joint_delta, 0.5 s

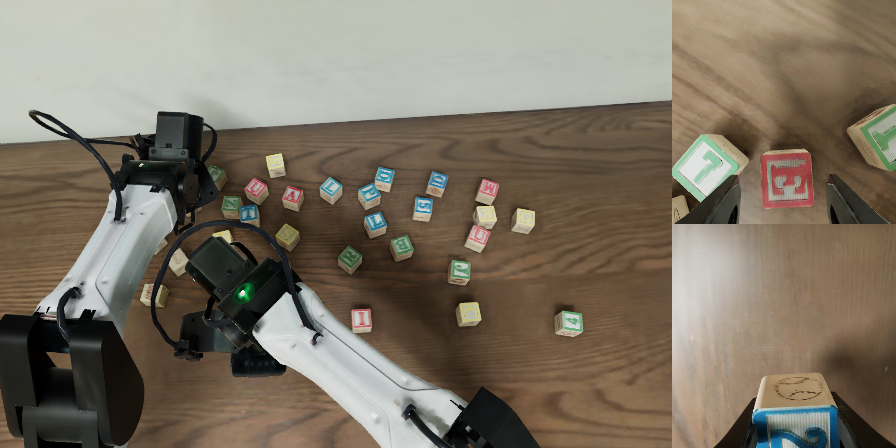R joints 44 127 106 -59 -11 -45, 318 102 74, -2 24 -97, 100 1 -2, 30. L joints -7 143 123 -42 -19 -30, 593 229 59, 47 27 -84, 46 -89 -2, 42. Camera 168 -15 749, 45 -2 -89, -7 -100 -1

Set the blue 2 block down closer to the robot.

R499501487519504504485 L499494503497496495501
